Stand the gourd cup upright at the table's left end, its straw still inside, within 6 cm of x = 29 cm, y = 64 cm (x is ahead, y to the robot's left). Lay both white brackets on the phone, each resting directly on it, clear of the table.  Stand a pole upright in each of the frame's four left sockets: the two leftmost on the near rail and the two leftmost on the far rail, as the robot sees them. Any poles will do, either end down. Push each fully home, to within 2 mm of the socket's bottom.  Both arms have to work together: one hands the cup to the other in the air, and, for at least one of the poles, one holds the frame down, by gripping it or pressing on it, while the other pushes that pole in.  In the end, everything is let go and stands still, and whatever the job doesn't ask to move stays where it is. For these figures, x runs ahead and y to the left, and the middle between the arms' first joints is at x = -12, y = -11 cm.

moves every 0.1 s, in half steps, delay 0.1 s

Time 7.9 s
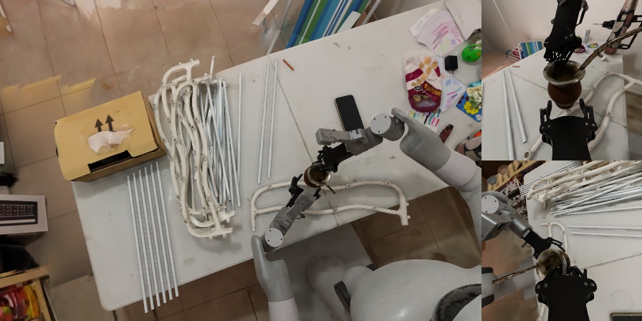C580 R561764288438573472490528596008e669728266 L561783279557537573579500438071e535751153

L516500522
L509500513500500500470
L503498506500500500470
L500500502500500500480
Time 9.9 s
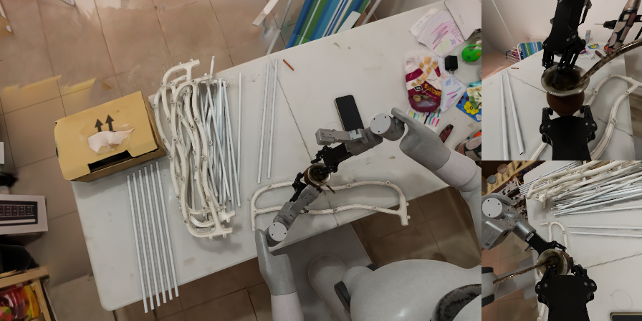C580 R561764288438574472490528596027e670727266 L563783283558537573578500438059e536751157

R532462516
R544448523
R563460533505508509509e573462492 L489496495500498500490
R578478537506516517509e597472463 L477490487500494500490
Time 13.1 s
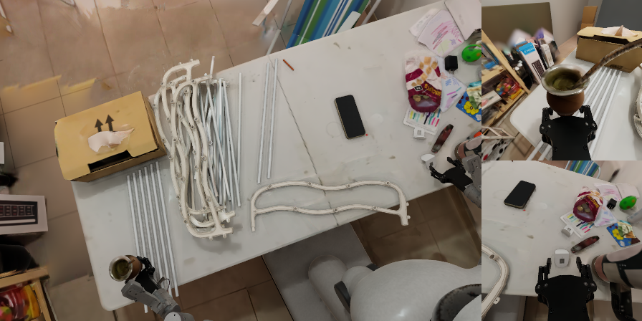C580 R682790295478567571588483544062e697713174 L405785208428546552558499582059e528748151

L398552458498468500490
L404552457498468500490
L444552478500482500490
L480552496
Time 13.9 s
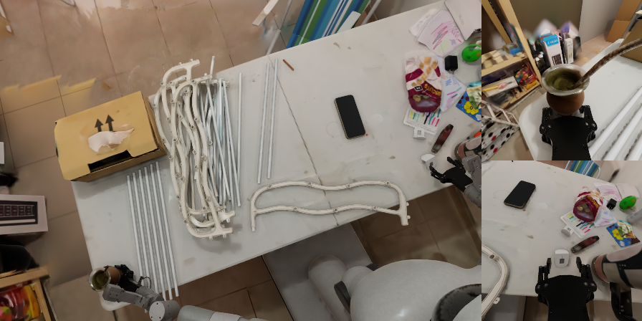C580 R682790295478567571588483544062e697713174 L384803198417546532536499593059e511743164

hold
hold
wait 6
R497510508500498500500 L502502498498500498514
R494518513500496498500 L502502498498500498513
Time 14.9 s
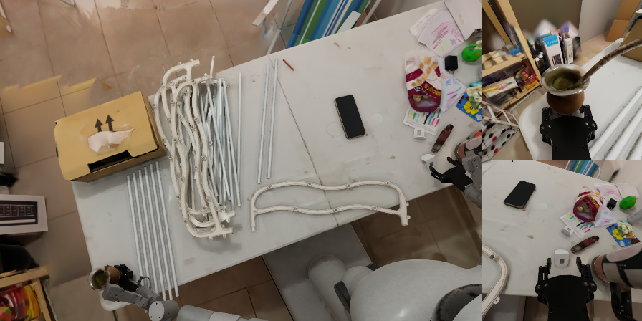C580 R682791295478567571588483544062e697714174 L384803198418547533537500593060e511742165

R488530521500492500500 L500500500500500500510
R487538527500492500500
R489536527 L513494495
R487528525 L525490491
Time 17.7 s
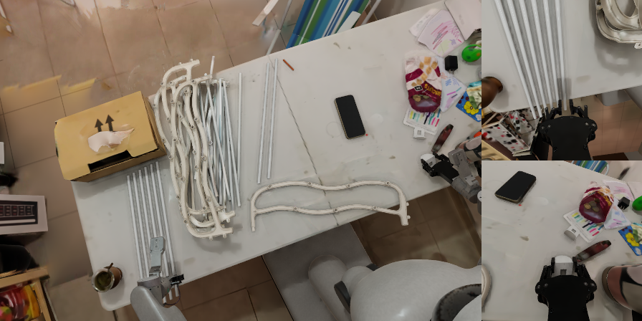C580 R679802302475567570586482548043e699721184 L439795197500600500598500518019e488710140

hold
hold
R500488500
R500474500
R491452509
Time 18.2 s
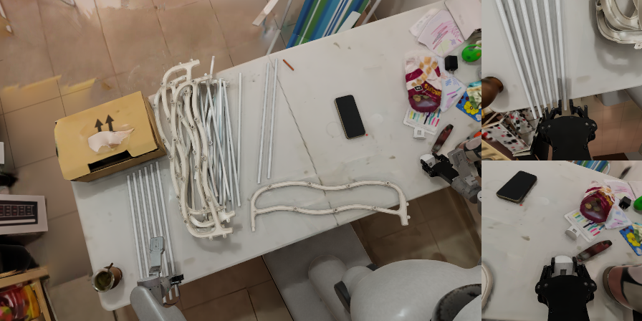C580 R678801302475568569586483548043e699721184 L439794198500600500598500518019e488710140

R482436518504502500490
R437456543508500501490
R401486561506500503490
R375490575506498505490
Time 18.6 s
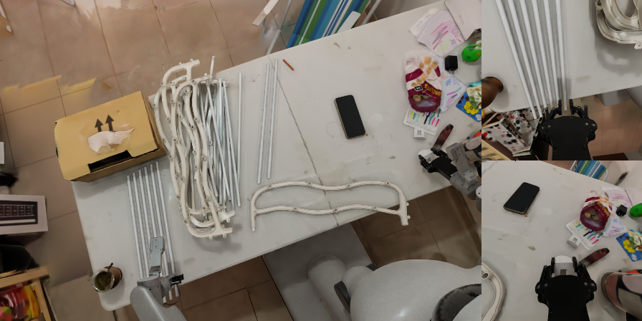C580 R670795306475567570587483547043e698723185 L439794198500600500598500518019e488710140

R376484581508500503490e456576568
R374480580508500503490e446576572
R372480578506500503490
R374478578
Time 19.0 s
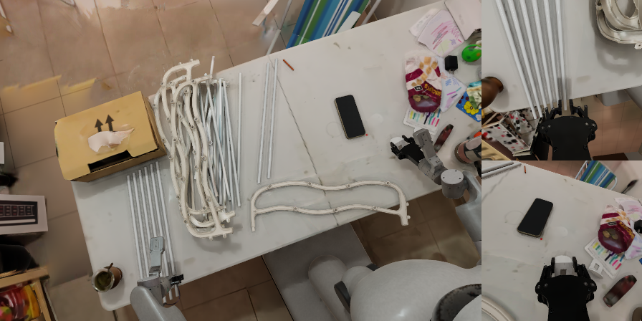C580 R645795319475566570586482547043e690737199 L439794198500600500598500518019e488710140

R374474578
R375472577502502502490
R375474577500502502490
R409496558
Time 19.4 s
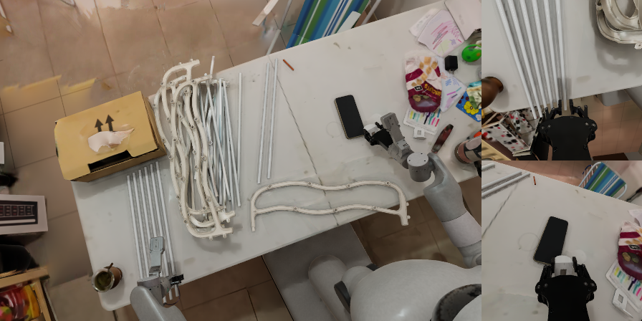C580 R620794332476568570586482547043e676747215 L439794198500600500598500518019e488710140

R447520538502500502490
R482528516
R495516509e480506500
R501506506e487504494
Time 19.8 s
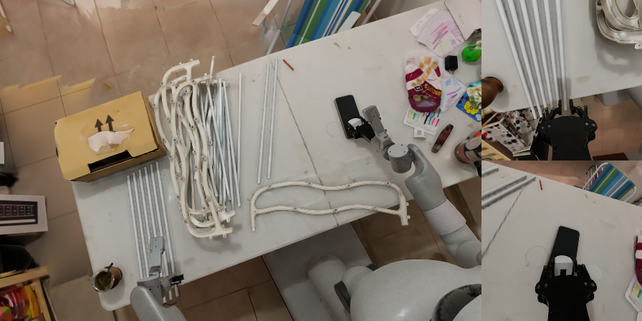C580 R610798338475568569586482548043e667750223 L439794198500600500598500518019e488710140

R502500504
R504500502
R506500503
R506498503
R504500502
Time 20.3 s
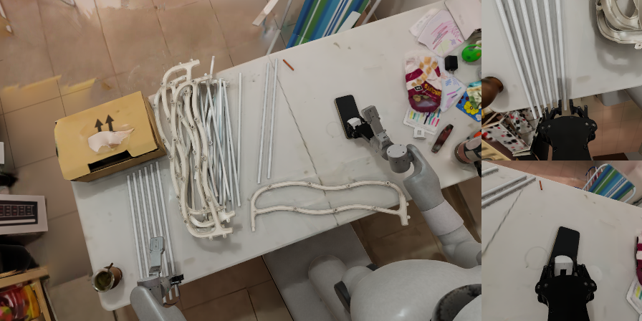C580 R610799338475567570586482548043e666750222 L439794198500600500598500518019e488710140

hold
hold
hold
R502500500500502500520
R502500500500502500520
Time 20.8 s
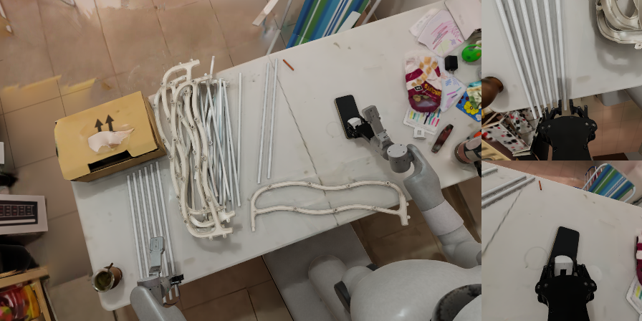C580 R610799339475567570586483547044e666750222 L439794198500600500598500518019e488710140

R500498500500500500515
hold
hold
hold
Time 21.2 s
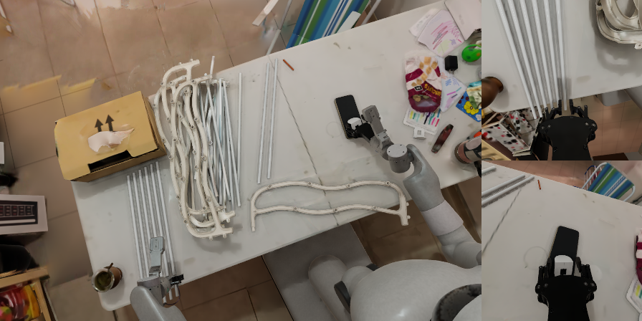C580 R610799339476567570587483547061e666750222 L439794198500600500598500518019e488710140

hold
R502486496
R503472490
R506450485
R508436479
R548456481492480495487
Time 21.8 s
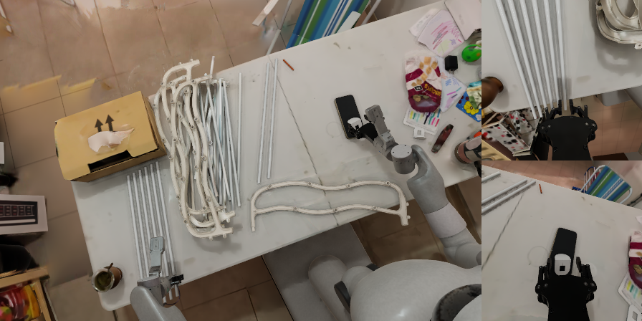C580 R611791336476567570587483547061e670749222 L439794198500600500598500518019e488710140

R587486482483460488487
R634500489482456478484
R642504486480456478491
R651506485479456475488
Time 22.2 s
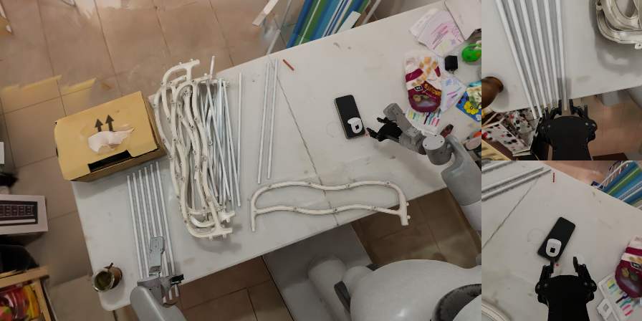C580 R627788331463577552569486571044e691736228 L439794198500600500598500518019e488710140

R647504482477456473491
R647500480475456471491
R643498478475456471495
R627500478479462473500e522418539
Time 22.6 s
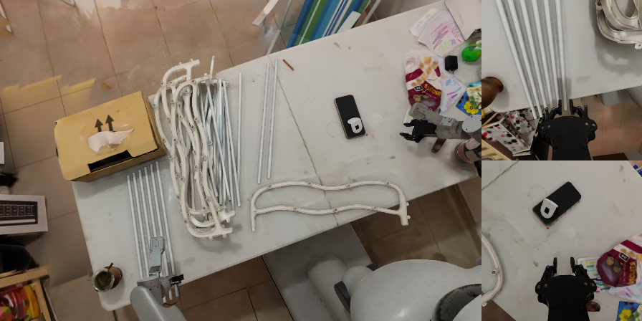C580 R655788326463590523539492592032e709712238 L439794198500600500598500518019e488710140

R615500481483468476500e509440531
R576498488488478485500
R549498495493488489500
R520498500498494496500
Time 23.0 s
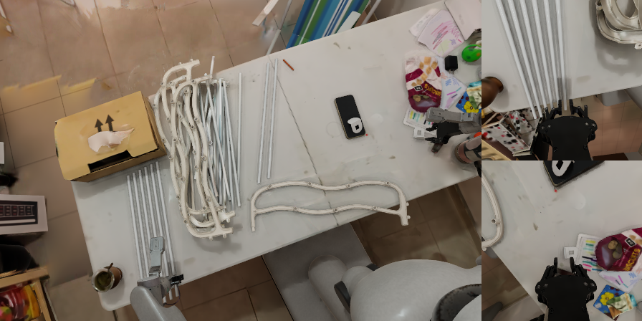C580 R674789321473596505519500598030e711700244 L439794198500600500598500518019e488710140

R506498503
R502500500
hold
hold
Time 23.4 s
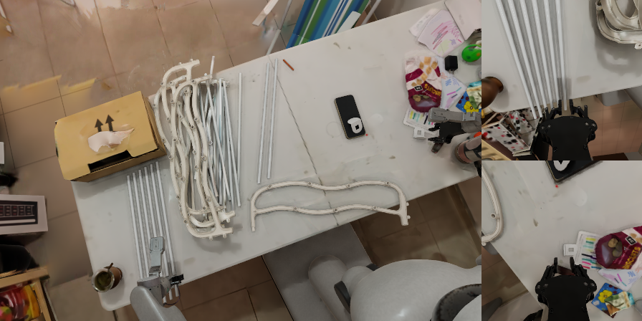C580 R676789321474597504517500598030e711699244 L439794198500600500598500518019e488710140

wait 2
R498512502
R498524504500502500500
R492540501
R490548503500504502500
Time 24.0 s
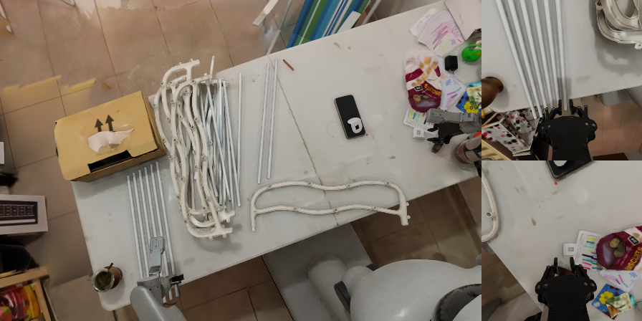C580 R676792322475597505518500598030e711701245 L439794198500600500598500518019e488710140

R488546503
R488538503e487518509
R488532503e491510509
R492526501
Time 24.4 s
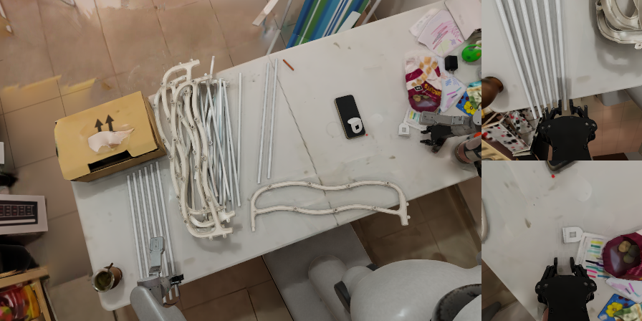C580 R675801322475597505519500598030e708707246 L439794198500600500598500518019e488710140

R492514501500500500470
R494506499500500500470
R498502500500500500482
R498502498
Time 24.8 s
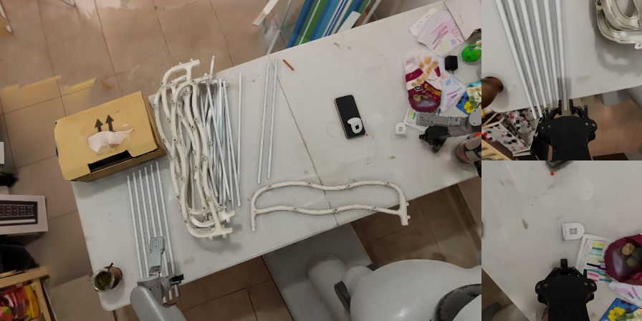C580 R674803323475597505519500598000e707708246 L439794198500600500598500518019e488710140

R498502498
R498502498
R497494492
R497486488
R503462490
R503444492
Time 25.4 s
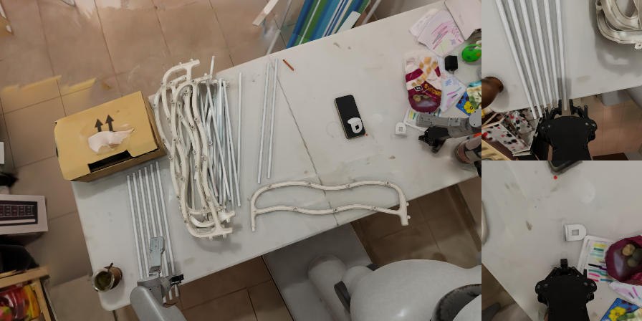C580 R673801321474596505519500598000e708706246 L439794198500600500598500518019e488710140

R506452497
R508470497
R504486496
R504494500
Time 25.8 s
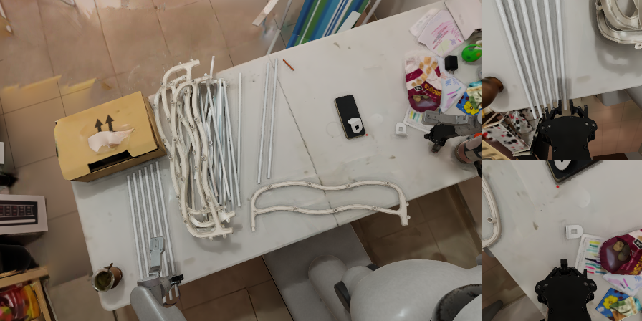C580 R673793320474596505519500598000e711699245 L439794198500600500598500518019e488710140

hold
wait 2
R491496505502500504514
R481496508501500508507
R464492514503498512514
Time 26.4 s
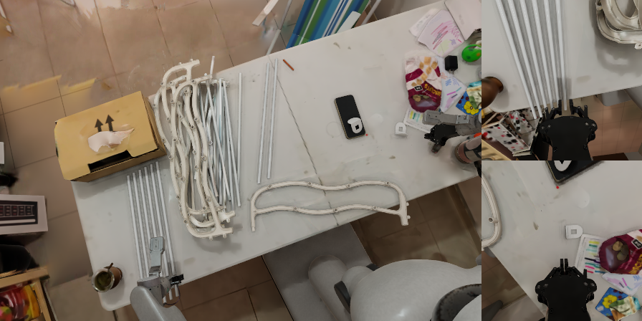C580 R673792321473596505519500598005e711699245 L439794198500600500598500518019e488710140

R452490517502498516509
R456490515502498514519
R464492514503498510514
R469494511503498510509
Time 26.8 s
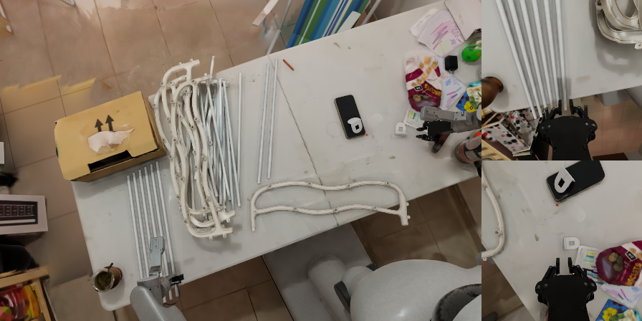C580 R665790324464593506518500598023e710703246 L439794198500600500598500518019e488710140

R471494511503500510500e495502508
R483498506e497496508
R498498504
hold
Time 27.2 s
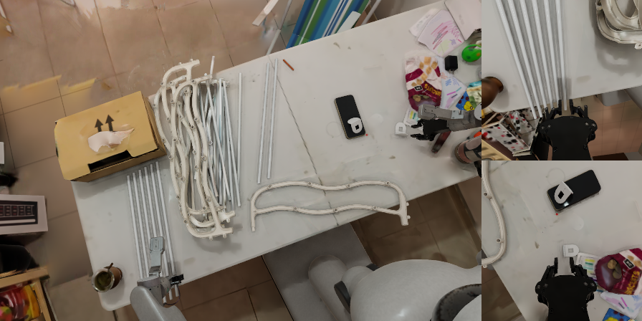C580 R660789325460591507518500598029e709704247 L439794198500600500598500518019e488710140

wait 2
R496512500500498500500
R492522501
R486538500498498500500
R482546502500496500500
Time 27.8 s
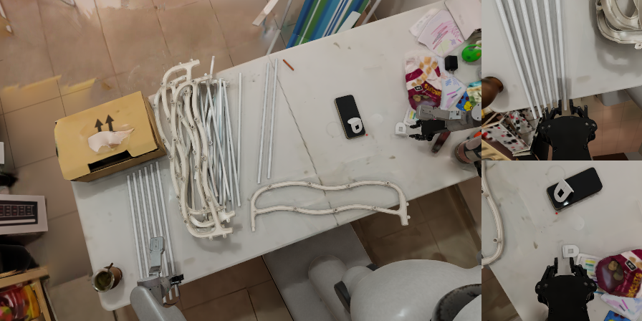C580 R660792325460592507517500599029e707706247 L439794198500600500598500518019e488710140

R479542504
R483536504
R486530502
R488526501
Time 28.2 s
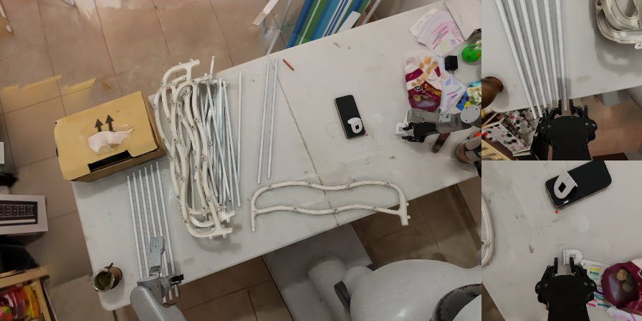C580 R657801326460592507515499599029e704712249 L439794198500600500598500518019e488710140

R492514499500500502471
R496506500500500502471
R498502500500500500483
hold
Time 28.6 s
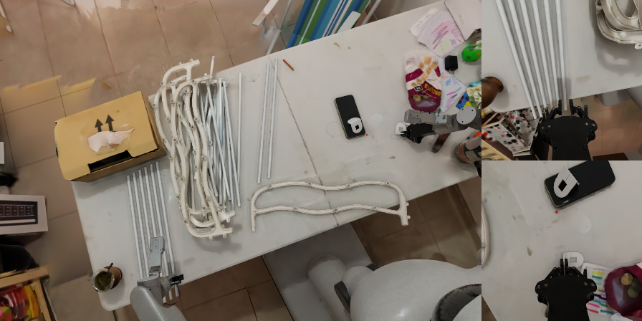C580 R657803326460591507515500599002e703714249 L439794198500600500598500518019e488710140

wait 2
R498480500
R500456500
R504444502e522456502
R506444501e522454502
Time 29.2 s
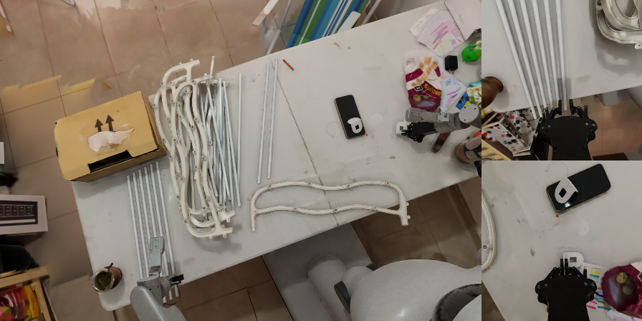C580 R655797326459591507515500599002e704711249 L439794198500600500598500518019e488710140

R508468499
R506490499
hold
hold
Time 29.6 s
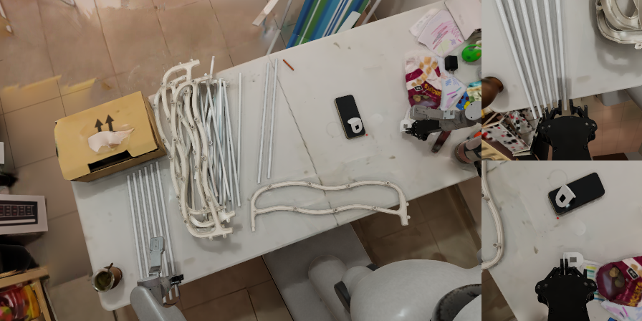C580 R656792326460591506515500599002e706706249 L439794198500600500598500518019e488710140

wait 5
R487500507500502502498
R474498513500506502498
R439498527500512502498
R411498540502516504499
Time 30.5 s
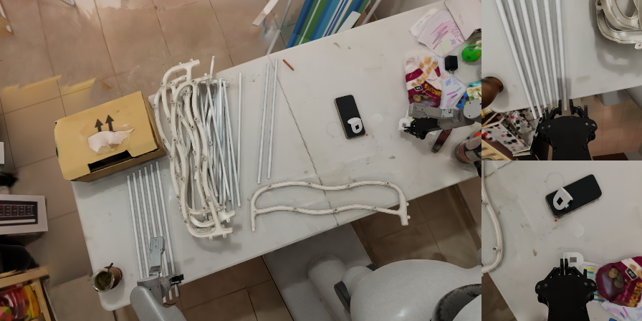C580 R653792328460591508519500598002e704709250 L439794198500600500598500518019e488710140

R377492553503518506499
R364490561501522506499
R352484566501524506499
R350482566502524502499
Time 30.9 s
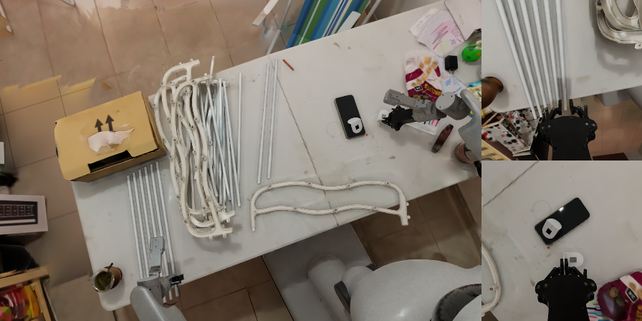C580 R632792338461591514535501594002e692719257 L439794198500600500598500518019e488710140

R350482560502524500499
R355482558500526500499
R406518534500514502499
R456552511
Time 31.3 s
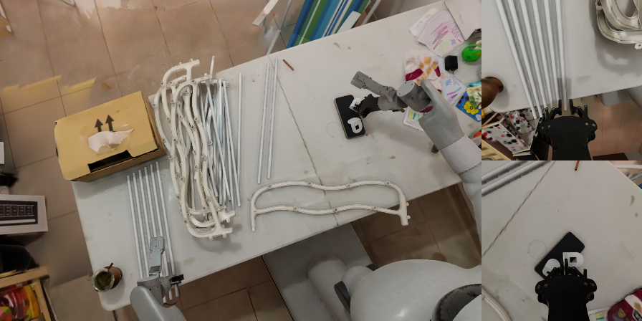C580 R606791350465591521552500585002e671726267 L439794198500600500598500518019e488710140

R494556497
R497538494
R496516500
R498506500
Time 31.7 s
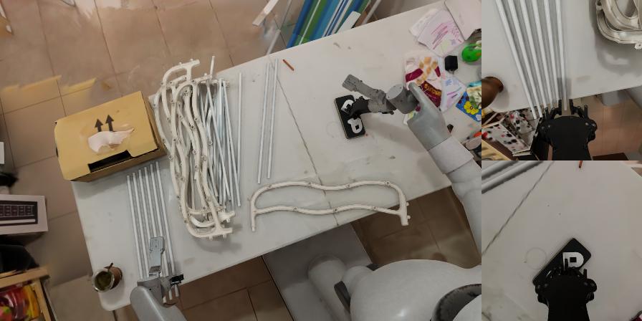C580 R603799350465591521552500585002e665728267 L439794198500600500598500518019e488710140

hold
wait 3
R498500500500500500520
R498500500500500500520
R498500500500500500516
